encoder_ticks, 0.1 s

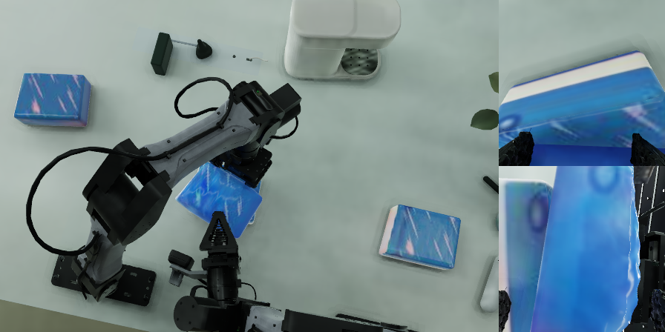R joints 93 114 40 37 74 -55, 148 74 84, 95 26 -16, 14 7 99, 94. L joints -37 119 92 -79 4 -18, 255 72 73, -25 10 -96, -33 -94 -1, 66. Camera 57 -2 1072, 21 5 -98, 22 -98 0
3104,3346,2501,2473,2885,1417,94,1624,3399,3100,1153,2096,1843,66

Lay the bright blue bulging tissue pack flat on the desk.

3090,3351,2505,2498,2858,1397,94,1612,3348,3071,1173,2097,1824,66
